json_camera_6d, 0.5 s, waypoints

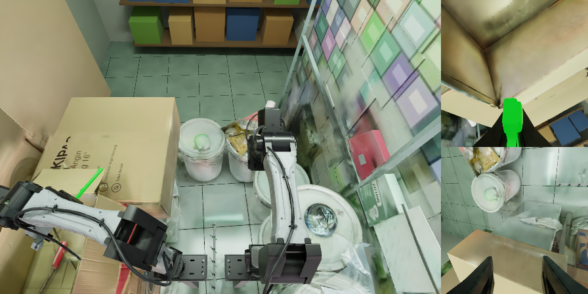R 108 30 783, -10 15 98, 1 99 -15, 43. L -427 163 698, -12 12 99, -85 -53 -4, 8. Camera 1041, 2 -54 -84
{"right": {"position": [0.108, 0.030, 0.783], "rotation": [0.994, 0.007, 0.105, 0.009, 0.989, -0.149], "gripper": 0.043}, "left": {"position": [-0.427, 0.163, 0.698], "rotation": [-0.515, 0.841, -0.164, -0.848, -0.528, -0.041], "gripper": 0.008}}

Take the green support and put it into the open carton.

{"right": {"position": [0.108, 0.030, 0.783], "rotation": [0.994, 0.006, 0.106, 0.010, 0.989, -0.150], "gripper": 0.044}, "left": {"position": [-0.474, 0.290, 0.634], "rotation": [-0.132, 0.968, -0.213, -0.965, -0.175, -0.197], "gripper": 0.000}}
